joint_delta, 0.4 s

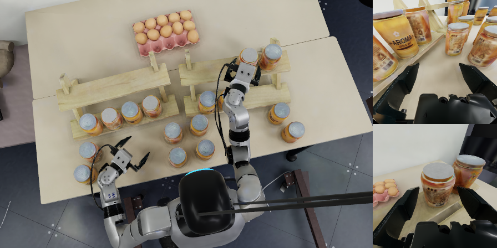R joints -63 -10 -17 0 19 61 -44, 442 -230 190, 83 -47 -28, -49 -87 0, 74. L joints 1 39 12 -8 -22 3 -53, 257 176 57, 63 -72 -29, -77 -63 -10, 82. Camera 12 48 1270, 24 -4 -97, -17 -99 0

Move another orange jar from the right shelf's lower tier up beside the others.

R595518495267561638505499
